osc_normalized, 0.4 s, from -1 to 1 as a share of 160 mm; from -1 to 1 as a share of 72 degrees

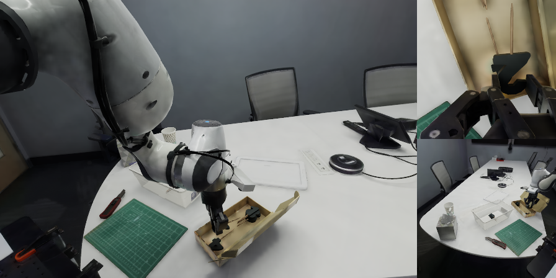R 500 -254 87, -2 -1 -100, -59 -81 2, 37. Camera 125 -531 631, 72 52 -46, 55 -83 -9

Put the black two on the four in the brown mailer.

[-0.095, 0.026, -0.187, 0.004, 0.000, -0.003, 1.00]
